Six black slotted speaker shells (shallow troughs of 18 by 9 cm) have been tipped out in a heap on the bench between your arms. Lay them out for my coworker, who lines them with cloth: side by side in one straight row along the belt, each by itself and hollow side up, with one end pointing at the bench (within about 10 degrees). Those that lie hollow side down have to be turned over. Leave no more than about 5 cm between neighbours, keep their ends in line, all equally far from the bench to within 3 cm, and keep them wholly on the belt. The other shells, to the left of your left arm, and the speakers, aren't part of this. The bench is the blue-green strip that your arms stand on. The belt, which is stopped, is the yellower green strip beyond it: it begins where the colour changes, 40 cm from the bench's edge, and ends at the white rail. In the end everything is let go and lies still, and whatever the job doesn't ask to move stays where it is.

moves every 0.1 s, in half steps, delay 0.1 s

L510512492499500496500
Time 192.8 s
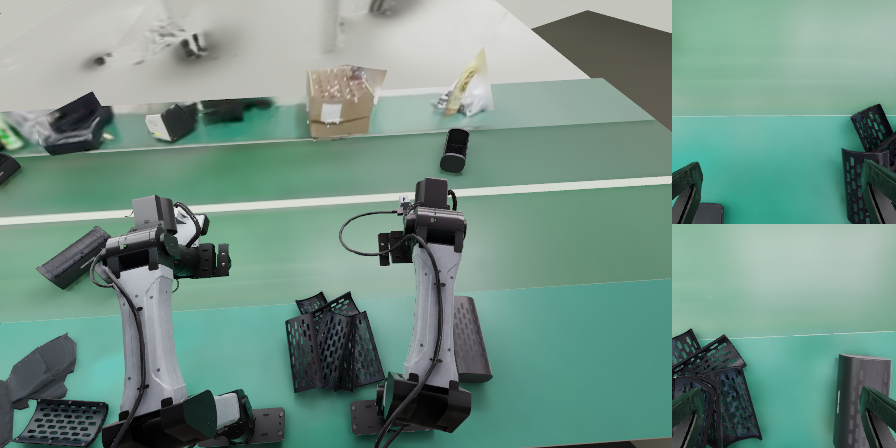C550 R536651354498590543600500504098 L423649347499589547600497507098

L521526484497500493500
L538542471496502489500
L552542463501502484500
L557538460503500482500
L559538461506500479500
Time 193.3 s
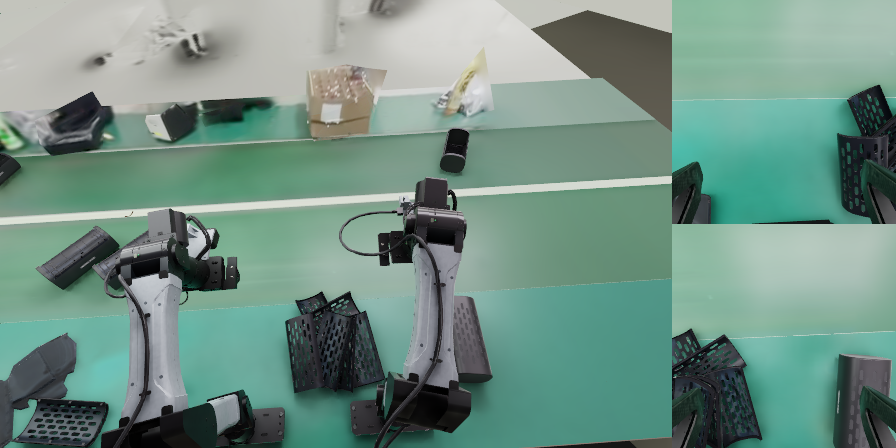C550 R536651354498590543600500504098 L428659340504592540600493506098

L562540463504500478500
L563544461503500476500
L550526475506500481500
L550528473504498478500
L552532472504498478500
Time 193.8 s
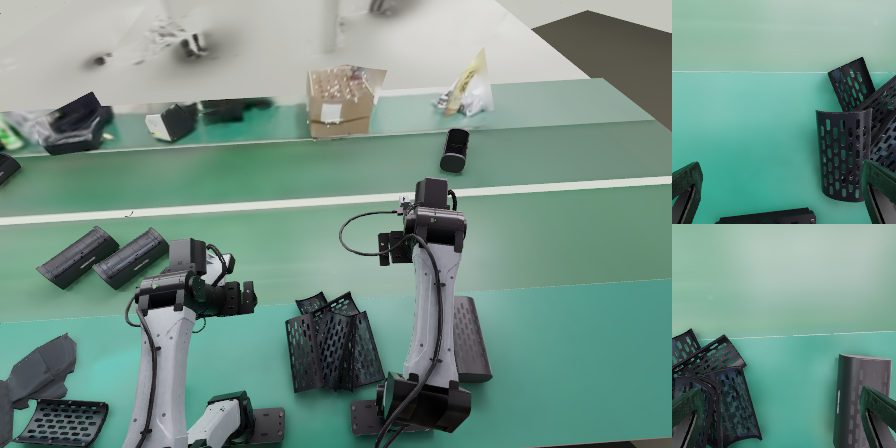C550 R536651354498590543600500504098 L437669332512592538599484506098

L563544461501500476500
L550530471502500480500
L550530475502498478500
L554536476502498478500
L561548467501498474500
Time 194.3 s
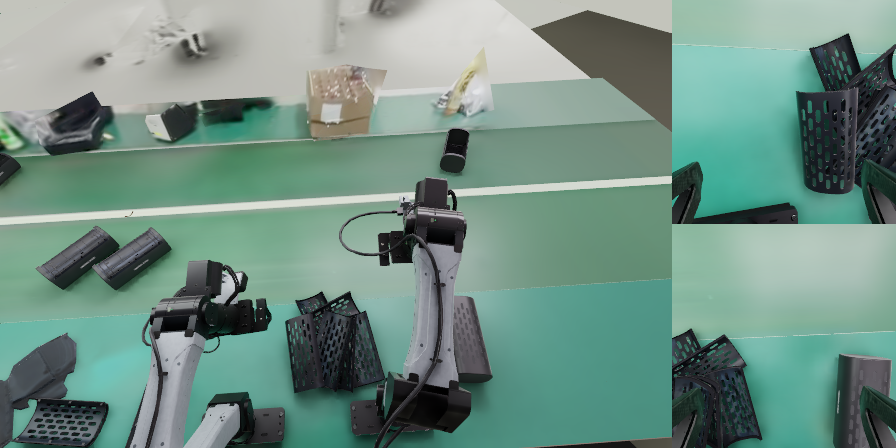C550 R536651354498590543600500504098 L446679324521592534597476506098

L550532475502498478500
L548534483501496476500
L553540488499496473500
L562554484498498471500
L551536490499498475500
